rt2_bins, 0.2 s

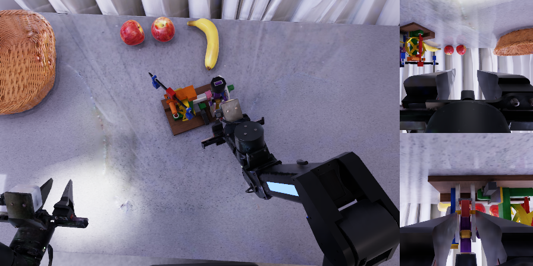R 453 -74 63, 82 30 -50, -34 94 1, 24. L 256 284 191, 91 -9 -41, 10 99 0, 38. Camera 156 -5 766, 34 -1 -94, -3 -100 0

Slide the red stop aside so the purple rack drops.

0 128 128 128 127 127 128 197 128 128 128 128 128 128 136
